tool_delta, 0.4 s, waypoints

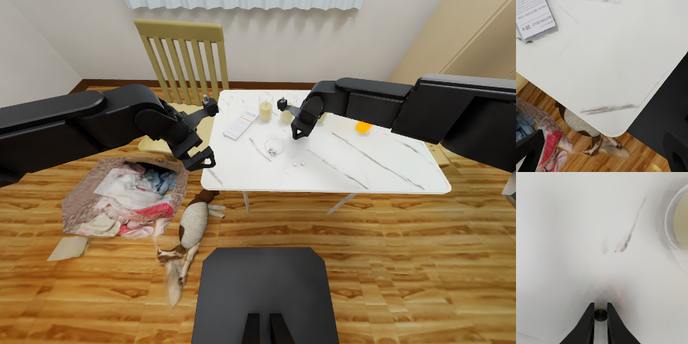R 137 451 411, -17 98 7, 50 2 86, 10. L -148 347 265, 28 94 19, 57 0 -82, 99. Base. Camera 468, 0 87 50, 100 0 0

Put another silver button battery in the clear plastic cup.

R510482478499500499494 L500500500500500500501 B500500500
